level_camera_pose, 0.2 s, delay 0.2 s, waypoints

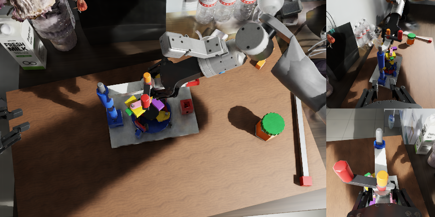R -35 747 306, -86 50 -15, -17 0 98, 32. L -275 651 196, 77 38 51, 55 0 -84, 24. Camera 1042, 0 95 32, 100 0 0
R491687327414550485483500598032 L431663299577538551555500416024

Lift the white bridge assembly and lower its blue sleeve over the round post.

R491691326414549485483500598020 L431663299577538551555500416025
